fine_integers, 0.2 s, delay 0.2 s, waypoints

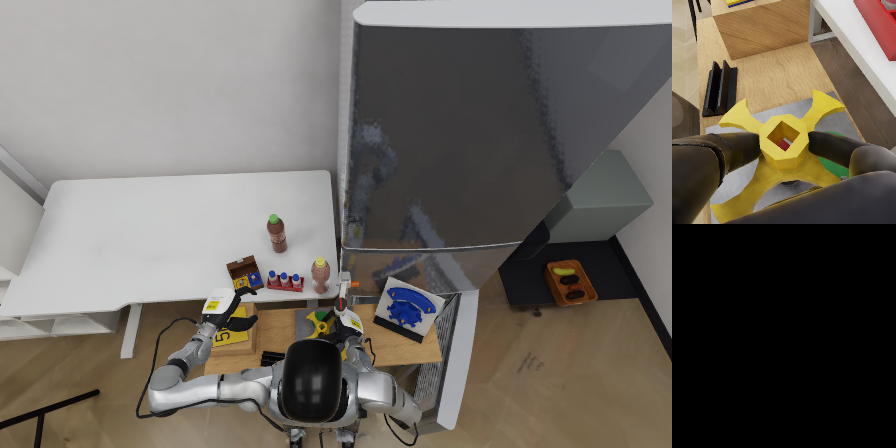R 236 -2 20, 9 76 -64, 98 -17 -7, 34, tips -19 97 189, -19 145 197, -18 100 111, -38 101 108, -57 105 101. L 261 219 145, 28 -69 -67, 96 13 26, 62, tips 10 84 196, 11 162 200, 12 102 112, 31 108 109, 50 113 101. Camera -126 -32 1278, 53 0 -85, 4 -100 2
23555,-237,2032,-18710,-15186,-8060,3407,-1871,9746,18924,-1918,14507,19673,-1828,10049,11087,-3759,10147,10751,-5685,10532,10144,26113,21904,14497,16327,16702,-4203,6187,1018,8446,19570,1092,16151,19957,1230,10214,11213,3140,10795,10920,4959,11331,10131

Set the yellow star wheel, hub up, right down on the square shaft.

23374,-228,437,-18706,-14941,-8076,0,-1872,9721,18936,-1915,14478,19663,-1830,10046,11096,-3759,10147,10750,-5681,10536,10133,26075,21899,14462,16303,16718,-4296,7033,1018,8498,19556,1096,16106,19951,1229,10214,11212,3139,10795,10918,4955,11334,10120
